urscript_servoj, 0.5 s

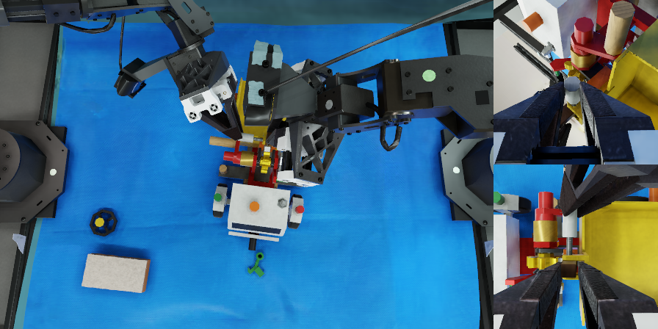R joints 0 -1 13 -6 48 10, 16 -21 192, 8 49 -87, 99 -12 2, 12. L joints 26 11 12 -55 72 -139, 30 36 170, -67 -40 -62, 70 -9 -71, 11. Camera -136 20 657, 23 -1 -97, 1 -100 1
servoj([0.0014, -0.0164, 0.2342, -0.1073, 0.8357, 0.1697]) # right
rq_move(208) # right
servoj([0.4458, 0.1994, 0.2144, -0.9590, 1.2605, -2.4238]) # left
rq_move(211) # left

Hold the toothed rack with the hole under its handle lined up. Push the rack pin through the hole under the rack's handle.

servoj([0.0030, -0.0128, 0.2345, -0.1098, 0.8283, 0.1719]) # right
rq_move(255) # right
servoj([0.4263, 0.2244, 0.1811, -0.9617, 1.2479, -2.4464]) # left
rq_move(255) # left
